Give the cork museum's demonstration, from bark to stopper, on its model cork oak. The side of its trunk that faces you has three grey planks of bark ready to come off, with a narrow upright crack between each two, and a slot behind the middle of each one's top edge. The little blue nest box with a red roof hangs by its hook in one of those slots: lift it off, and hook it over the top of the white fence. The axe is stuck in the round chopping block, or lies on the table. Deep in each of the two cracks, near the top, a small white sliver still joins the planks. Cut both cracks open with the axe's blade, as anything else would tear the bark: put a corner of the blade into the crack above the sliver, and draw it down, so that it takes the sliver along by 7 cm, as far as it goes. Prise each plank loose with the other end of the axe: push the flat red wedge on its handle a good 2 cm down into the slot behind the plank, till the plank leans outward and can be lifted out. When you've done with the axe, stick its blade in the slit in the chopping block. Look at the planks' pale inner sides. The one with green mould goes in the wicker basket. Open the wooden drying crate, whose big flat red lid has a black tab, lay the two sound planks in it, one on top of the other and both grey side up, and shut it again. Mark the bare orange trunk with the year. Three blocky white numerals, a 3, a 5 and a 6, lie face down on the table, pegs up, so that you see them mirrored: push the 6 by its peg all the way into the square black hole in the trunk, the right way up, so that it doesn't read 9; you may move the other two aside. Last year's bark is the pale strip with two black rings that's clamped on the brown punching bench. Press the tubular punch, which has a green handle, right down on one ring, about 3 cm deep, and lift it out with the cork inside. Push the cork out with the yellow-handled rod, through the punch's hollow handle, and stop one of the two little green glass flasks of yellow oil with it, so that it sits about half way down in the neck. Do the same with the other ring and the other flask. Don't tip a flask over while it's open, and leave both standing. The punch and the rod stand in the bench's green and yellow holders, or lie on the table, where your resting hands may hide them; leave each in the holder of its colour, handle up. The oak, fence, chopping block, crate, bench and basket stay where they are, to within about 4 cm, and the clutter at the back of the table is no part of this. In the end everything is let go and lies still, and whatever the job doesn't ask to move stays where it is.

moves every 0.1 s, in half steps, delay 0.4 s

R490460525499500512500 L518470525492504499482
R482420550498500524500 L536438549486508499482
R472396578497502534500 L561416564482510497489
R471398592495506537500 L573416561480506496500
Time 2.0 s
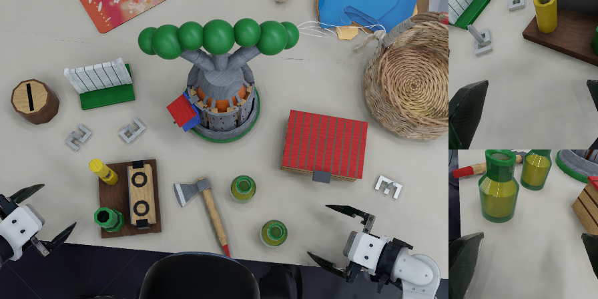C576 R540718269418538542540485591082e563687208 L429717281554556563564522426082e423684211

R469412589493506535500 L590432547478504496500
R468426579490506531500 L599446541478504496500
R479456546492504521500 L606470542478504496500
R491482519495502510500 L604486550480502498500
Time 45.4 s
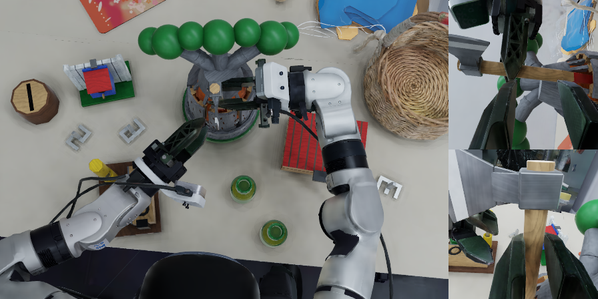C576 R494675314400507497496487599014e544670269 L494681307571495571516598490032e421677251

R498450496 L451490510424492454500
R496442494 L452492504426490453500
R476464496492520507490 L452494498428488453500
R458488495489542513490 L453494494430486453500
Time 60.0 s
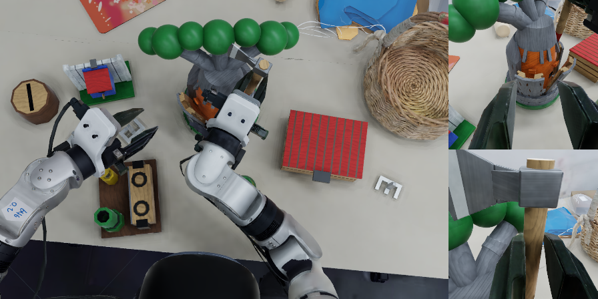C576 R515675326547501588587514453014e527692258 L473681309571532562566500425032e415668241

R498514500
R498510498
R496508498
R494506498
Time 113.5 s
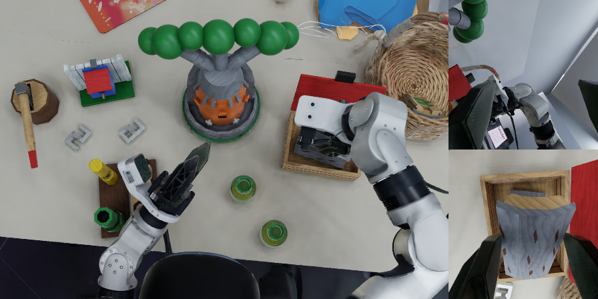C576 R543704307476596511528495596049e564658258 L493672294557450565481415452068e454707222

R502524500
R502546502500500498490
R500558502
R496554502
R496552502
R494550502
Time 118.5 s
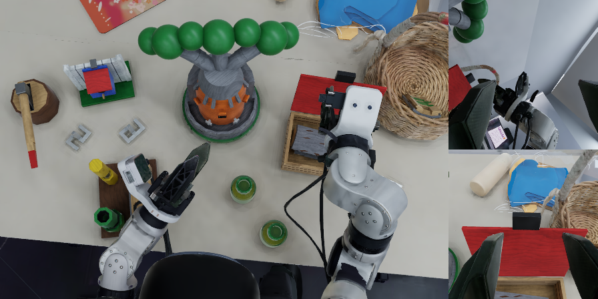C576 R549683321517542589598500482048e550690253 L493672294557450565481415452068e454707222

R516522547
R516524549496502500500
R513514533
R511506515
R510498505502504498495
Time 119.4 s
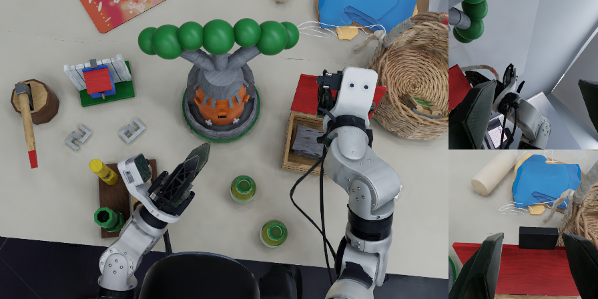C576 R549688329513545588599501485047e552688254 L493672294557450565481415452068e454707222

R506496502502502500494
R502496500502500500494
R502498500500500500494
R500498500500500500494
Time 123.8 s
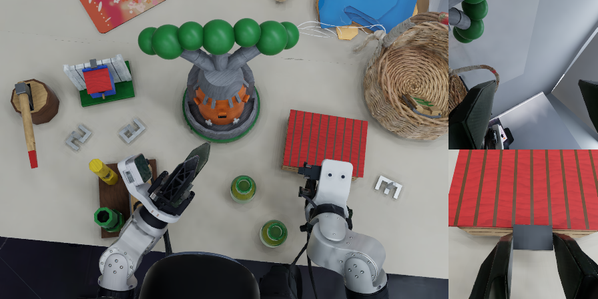C576 R544716293512570571599500483030e556698226 L493672294558450565481415452068e454707222

R500508494
R500506494
R500506494
R500506496
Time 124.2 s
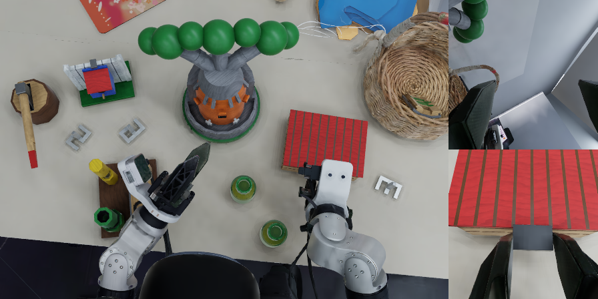C576 R544716293512570571599500483030e556698226 L493672294558450565481415452068e454707222

R500504496
R500504496
hold
hold
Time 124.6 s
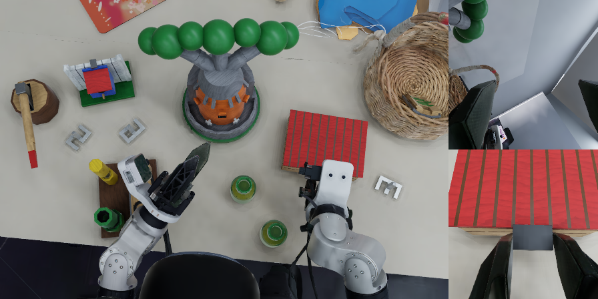C576 R544716293511570570599501483030e556698225 L493672294558450565481415452068e454707222

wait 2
R500500500500500500520 L500510500502502520466
R500500500500500500520 L500520500505504542466
R502494506502502502513 L499534508509506566478
R502492506 L495540514512508575495
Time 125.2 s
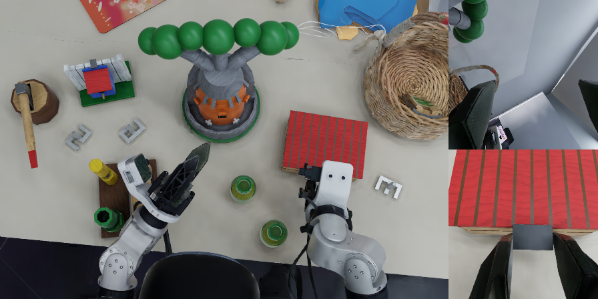C576 R544717292511571570599501483030e556698225 L493672294558450565481415452068e454707222

R500466498516502499500 L486552531512512581500
R499442488530502496500 L479562544510514583500
R499448490526500496500 L466566557506516584500
R502468500516500497500 L456566559504518584500
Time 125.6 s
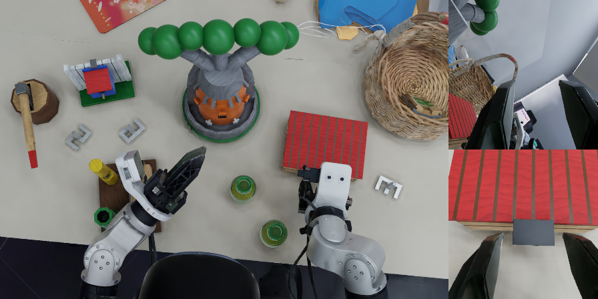C576 R544718292511572569599501484049e555698224 L493676295571466561503414449035e446705226

R502488504506500498500 L443566563500520582500
R504496502 L434570561494522583500
R504498502 L420574556490518583500
L408576551486516585500
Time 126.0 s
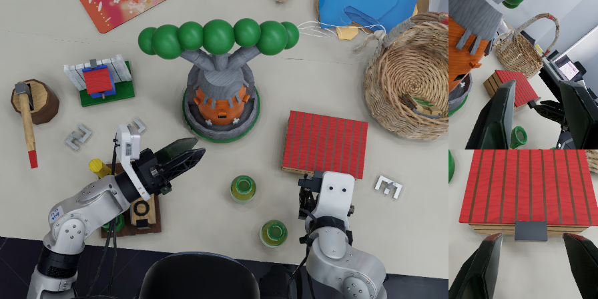C576 R543711290512563576599502483049e555698221 L491686301587504550538429440035e432697240

L401572540485512587500
L394568532483508588500
L393562522483504588500
L391554518484502585500
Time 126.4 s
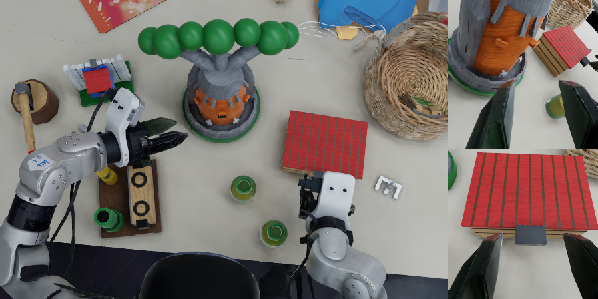C576 R543710290512562578599501483049e555698220 L484695309583541537555450432035e426683255

L405540513490500573500
L419530510493498561500
L449510512499496536500
L473494514503494516500
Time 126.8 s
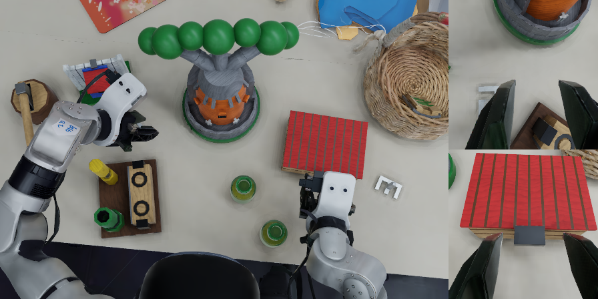C576 R544710290513562578599501483049e555698220 L470707313555581523565476428035e429669265

L489486515506494504500
L493480519508494499500
L493480519508496497500
L495480518508496497500
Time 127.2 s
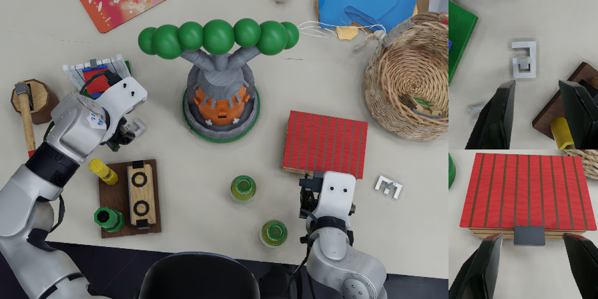C576 R544710290513562578599501483049e555698220 L457716313520597514568497426035e433665269

L497482516506496498500
L497488510
L498494506
hold
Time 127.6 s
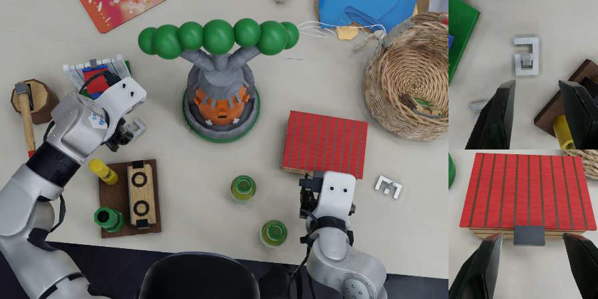C576 R544710290513562578599501483049e555698220 L456715313518597515568498427035e433665269

hold
hold
hold
R493482515503482512500 L504520506
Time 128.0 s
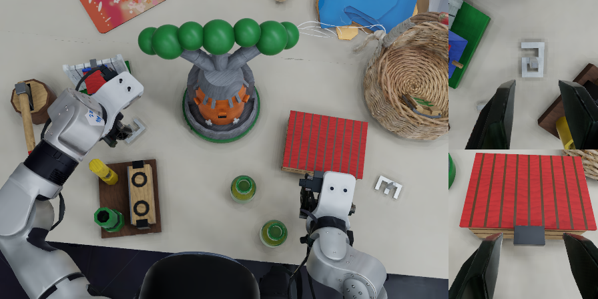C576 R544710290513562578599501483049e555698220 L455714315519597517569499428035e433664270

R488462527506462524500 L509540509
R464458529507444538500 L511556513500502500500
R442462523508436548500 L509558515
R429468511506432552500 L503536512
R432468505506432550500 L498518504
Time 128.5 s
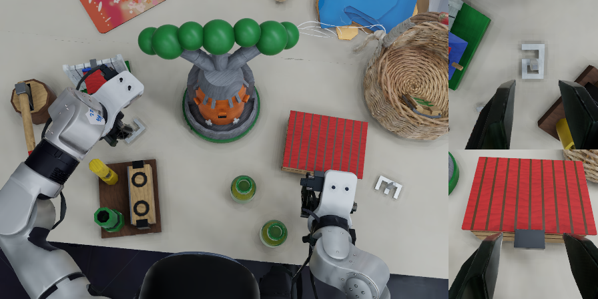C576 R543708292507561579599503489049e557696221 L456715315519597517569499428035e434665270

R435466493504432550500 L494506498500500502466
R437462487502434550500 L496506498500502502466
R442458478502432550500 L498478496500502502479
R448452472500432550500 L496448496500500502493
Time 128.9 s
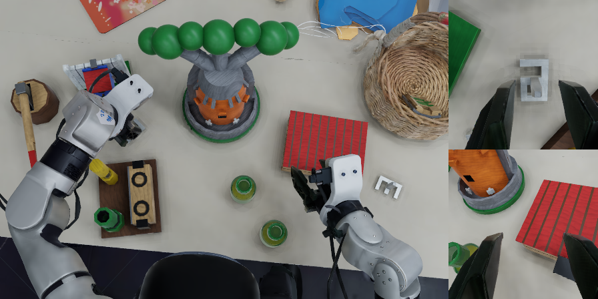C576 R533702295459553575591530528049e563691224 L458723318520596517569498428035e437669271

R455450465500432550500 L526436478494506480493
R457448461500432550500 L557442458491512459493
R467454464499442544500 L585444437485520439493
R476462470499452536500 L599438430487522429493
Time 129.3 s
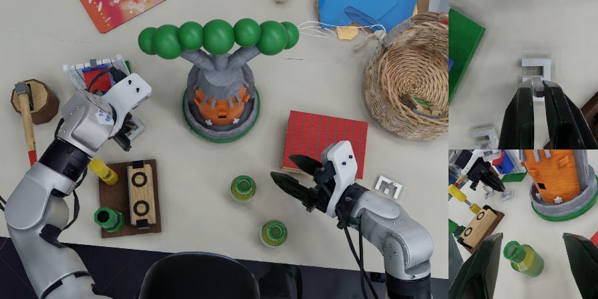C576 R522695292420533550559552561049e566688230 L457721318519596518569500428008e436668271

R489478483498474520500 L603430428486524425493
R496490494499488510500 L605424428488524423493
R500494500 L603418428488526423494
R500492504 L601416424488526421493
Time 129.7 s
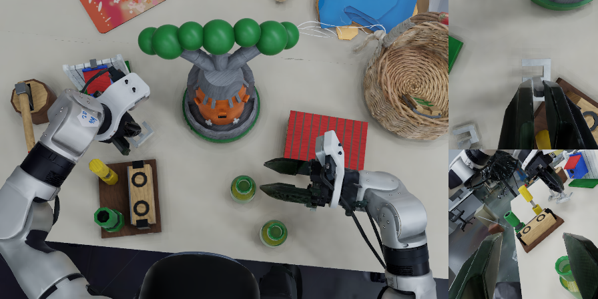C576 R514686286401507514516562577049e566685237 L465711312541590512563482424008e432666268

R500490504 L595414427490524423493
R500492504 L595414425490524423493
R500494502 L579420434491520433494
R500494502 L566428443491518440494
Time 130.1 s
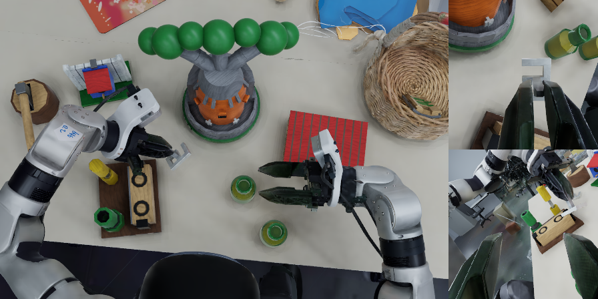C576 R513685284400501506505564576049e566685239 L479702301572569499542455421008e428669264

R500494502 L537452465495512462493
R500496502 L517472481498506480493
L503486492499502492494
L503490492498502494493
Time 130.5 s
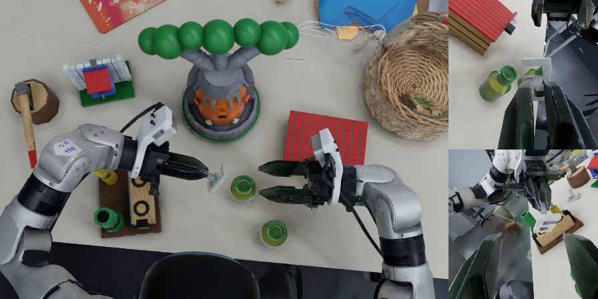C576 R513685284400501506505564577049e566685239 L496689288594529484506438422008e428677261

L502494494
L501494492
L502494494
L502496496
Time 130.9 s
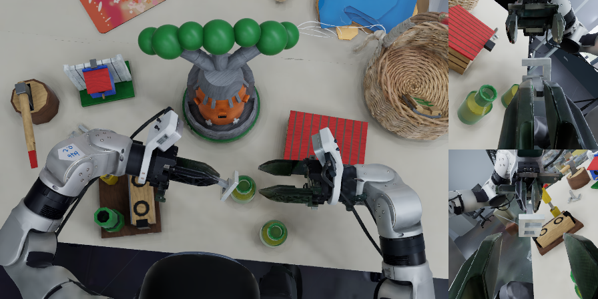C576 R513684285400501506505564577049e566685240 L499685286596519481498437422008e429680260

hold
hold
hold
R486500499
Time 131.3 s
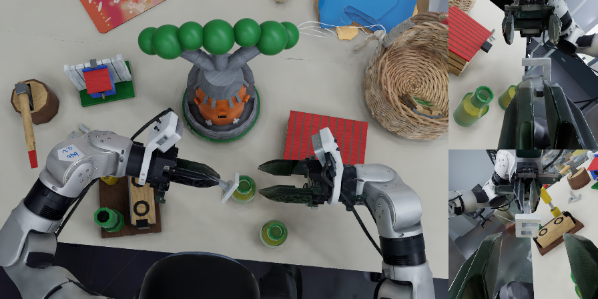C576 R513684285400501506505564577049e566685240 L499685285597517481496437423008e429680260

R474502498
R468502498
R480502498
R482504497
R482506497
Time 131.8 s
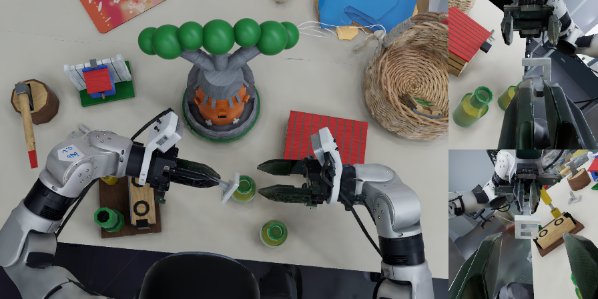C576 R512684285400500506504564577049e565685240 L499684285597517481496436423008e429680260

R480506496500498496500
R480506496
R480506496
R480506496
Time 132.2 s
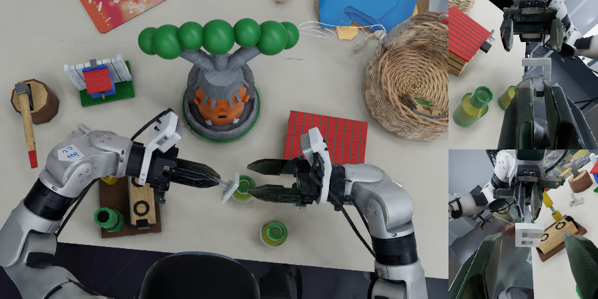C576 R508684285400500506505563577049e564687240 L499684285597517481496436423008e429680260

R488506497
R492504497
R496504496498498498465
R496506496498498498465
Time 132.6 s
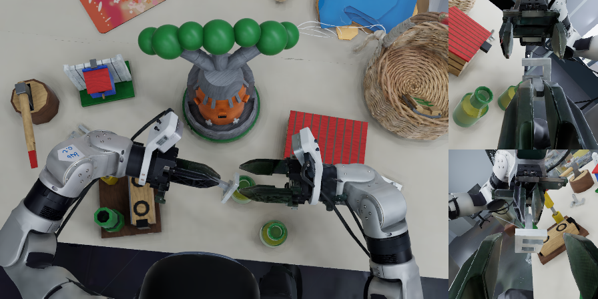C576 R505684285400501506505563578049e563688241 L499684285597517481496436423008e429680260

R498504496498498498478
R498504496498498498488
R498504496498498498488
R498504496498498500488
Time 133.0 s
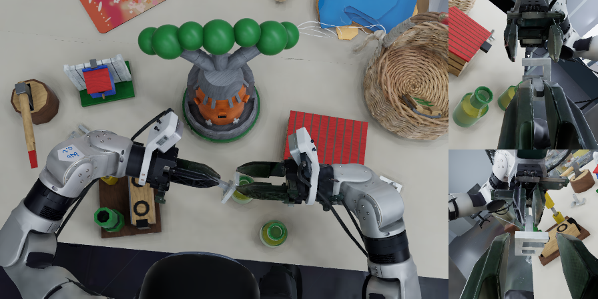C576 R505684285400501506505563578032e562688241 L499684285597517481496436423008e429680260

R498504496
R498502498
hold
hold
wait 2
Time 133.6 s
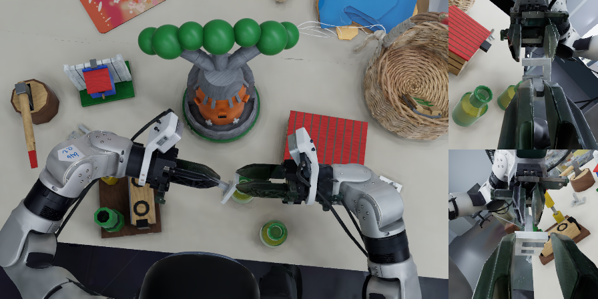C576 R504684285400501506505563577027e562688241 L499685285597517480496436423008e429680260

hold
hold
L500498500502500500521
L500498500502500500521
L500498500500500500516
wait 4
L469494508
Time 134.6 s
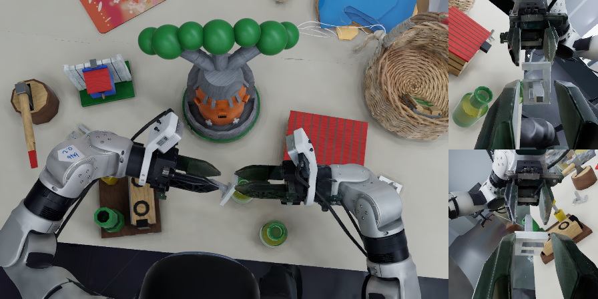C576 R504685284400501505504564577027e562688242 L499684285597517481496437423027e429680260

L437488515
R495514516505518488490 L430492533519490511500
R490530531508536475490 L443496546535482517500
R488544547511558461490 L448498560550474526500
R486548555513570455490 L443498567559472532500
R488548555512574451490 L440496575563468535500
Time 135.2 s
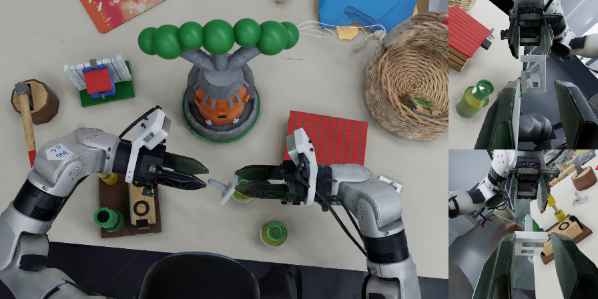C576 R504685285400502506506563577027e562689241 L493683286597518481496437423027e426677259

R490548553512576449490 L438496577563468535500
R496546548510576447490 L445494568557472532500
R495548542508576445490 L451494562550476528500
R501548538504576444490 L469494538531486518500
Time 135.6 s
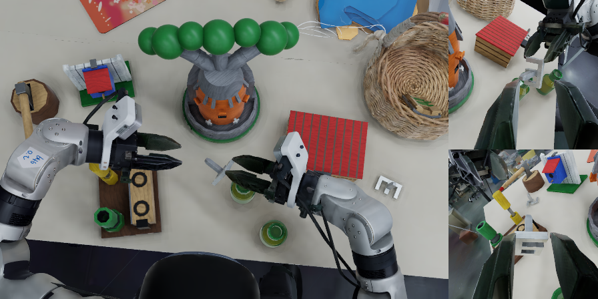C576 R502691292408519535539555574027e559693238 L485682294595532498513457411027e422672256

R501542534504574444490 L481498519517492509500
R502536526502562450490 L490502507506496504500
R504532520503552456490 L492502505
R501522516502530472490 L494500504
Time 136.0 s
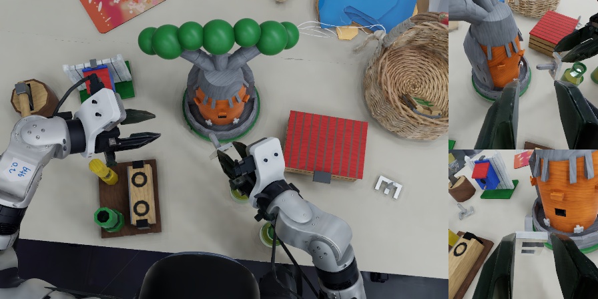C576 R500699302448540576585530543027e545701238 L475681306585545528534494406027e420669253

R495512516503514484490 L494502504
R495504508501504492490 L496502502
R492502501
R492500497
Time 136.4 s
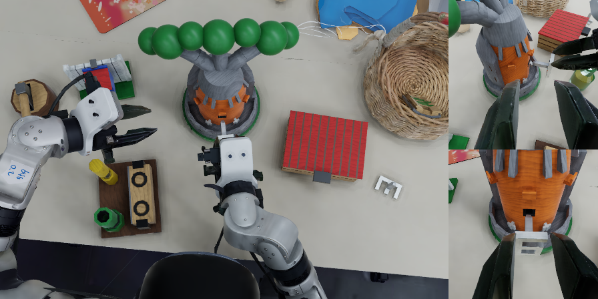C576 R501704307487547587599507511027e532703240 L474681308584545531536498407027e420669252

R492500497
R492498497
R492498497
R492498497
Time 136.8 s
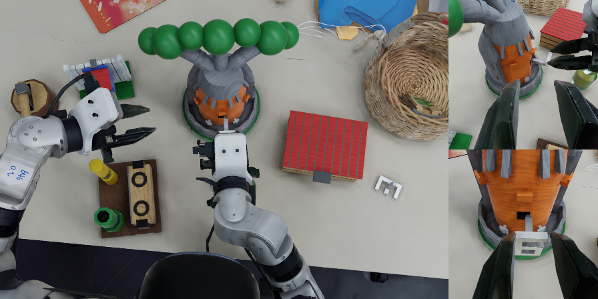C576 R502706310496547588600501504027e530702242 L474681308583546532537499407027e419669252

R494500498
hold
hold
hold
hold
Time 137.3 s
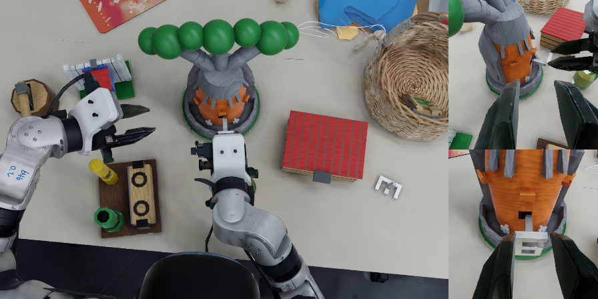C576 R501706310496547588600500504027e530702242 L474681308583546532537499407027e419669252

R498500500
R496500500498498498490
R496500504
R498502506
R503504508
R503502508
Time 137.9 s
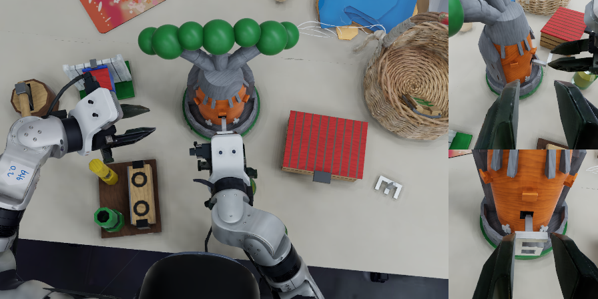C576 R501706309496547588600499505027e530702242 L474681308583546532537499407027e419669252

R501502510
R499500514
R499500518
R501500514
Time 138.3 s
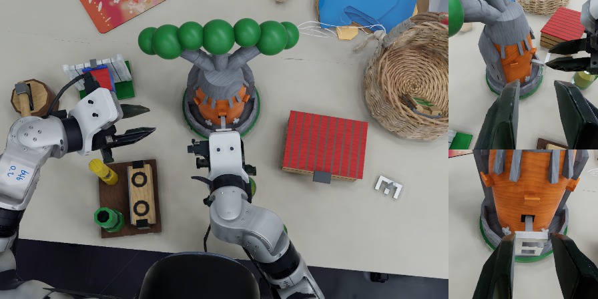C576 R500705311497547588600498505027e530702243 L474681308583546532537499407027e419669252

R501500512
R501500514
R501500518
R503500514
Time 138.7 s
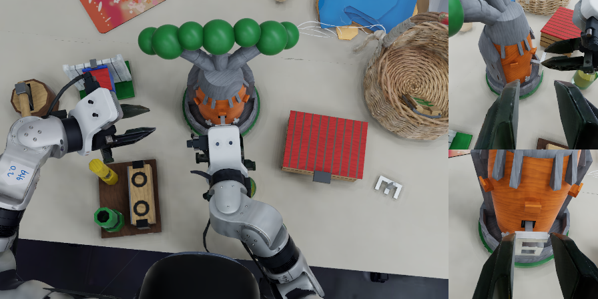C576 R500706313496547588600497505027e529701245 L474681308583546532537499407027e419669252

R503500514
R503500514
R501500518
R503500514
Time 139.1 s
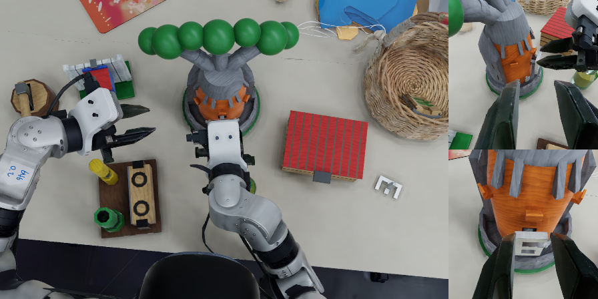C576 R500706315496547588600498505027e529700246 L474681308583546532537499407027e419669252

R503498508
R502498504
R502498502
hold
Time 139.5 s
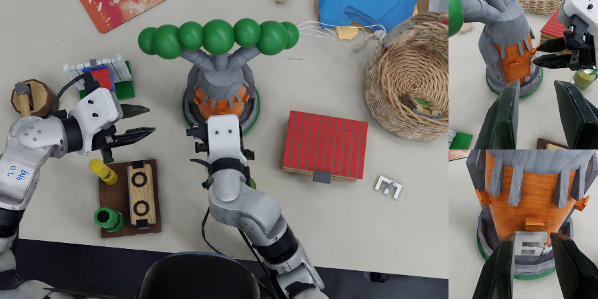C576 R500706317496548588600498505027e529700248 L474681308583546532537499407027e419669252

R502498502
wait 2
R502498502500502500514 L479516467504496494527
R502498502500502500514 L459534435507490487527
R502490472500500500510 L455524411515488483516
R502484442 L465488414528486478500
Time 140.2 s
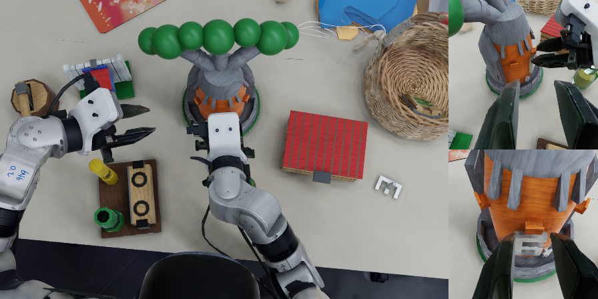C576 R500706318496548588600498506027e529699248 L474681308583546532537499407027e419669250

R475482438504478504506 L462478417533482481500
R450484452508458505506 L451492413527478490500
R419492460511436507500 L447508412520476494500
R396496456511422511500 L445522410514474495500
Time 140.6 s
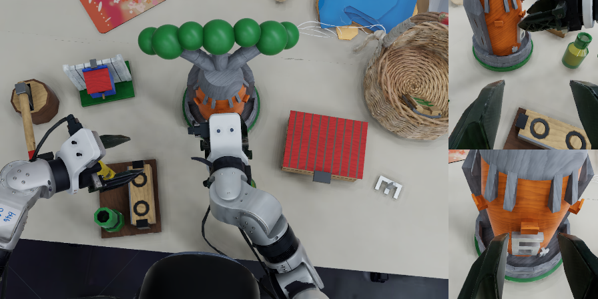C576 R501705317497547588600498504039e529699248 L466693297582546536543493410054e415670237

R388500454511416511500 L444540418510470495500
R388498454511414513500 L442556424506466496500
R392498456509416511500 L456572453502466496500
R400500455509418509500 L474582474498468494500
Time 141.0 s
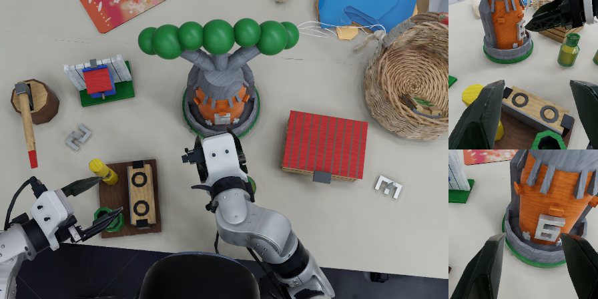C576 R495702309480543588597499523045e533701244 L457692281579530554557499418054e420677210

R406498453509420509500 L493556488496484496500
R414498454509422507500 L501532490496494496500
R429498461507434508500 L505512492
R444500470506446506500 L507508491
